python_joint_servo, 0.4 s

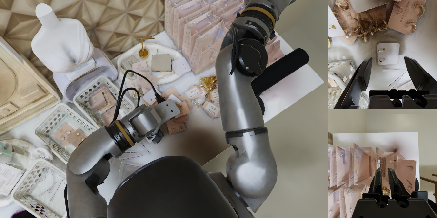R joints -107 -45 -117 47 -73 55 -47, 270 -444 194, -1 -47 -88, -100 1 1, 11. L joints -82 4 -73 13 -48 86 -21, 235 -65 31, 7 -10 -99, -100 -4 -6, 60. Camera 49 6 743, 29 -18 -94, -54 -84 0
right.servo_j([-1.860, -0.783, -2.034, 0.827, -1.276, 0.954, -0.812])
right.gripper.move(0.011)
left.servo_j([-1.423, 0.062, -1.281, 0.230, -0.835, 1.501, -0.359])
left.gripper.move(0.060)

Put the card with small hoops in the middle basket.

left.servo_j([-1.430, 0.058, -1.362, 0.290, -0.924, 1.410, -0.300])
